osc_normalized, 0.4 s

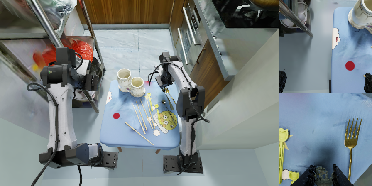R 437 -119 91, 8 2 -100, 41 -91 1, 23. L 280 273 304, 49 0 -87, -2 -100 -1, 94. Camera -102 19 869, 52 1 -85, 5 -100 2

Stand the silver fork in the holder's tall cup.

[0.067, 0.246, 0.365, 0.152, -0.284, 0.057, 0.65, 0.000, 0.000, 0.000, 0.000, 0.000, 0.000, -1.00]
